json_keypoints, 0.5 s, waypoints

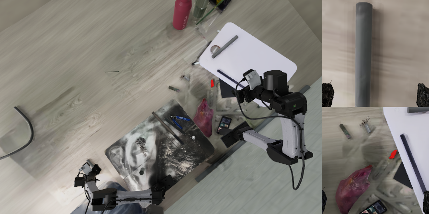R 280 -363 571, 46 -1 -89, -1 -100 0, 94. L 341 739 43, 32 16 -93, 15 -98 -11, 78. Camera 374 56 1330, 6 -4 -100, -56 -83 0
{"right": {"points": [224.5, -361.5, 677.2, 280.8, -305.7, 570.6, 279.5, -419.7, 571.1]}, "left": {"points": [302.2, 720.5, 155.5, 348.1, 691.2, 37.9, 333.0, 787.3, 48.8]}}

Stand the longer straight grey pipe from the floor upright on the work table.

{"right": {"points": [224.4, -361.5, 677.3, 280.7, -305.6, 570.7, 279.4, -419.6, 571.2]}, "left": {"points": [308.1, 727.3, 157.3, 360.8, 700.0, 42.0, 346.0, 796.4, 54.4]}}
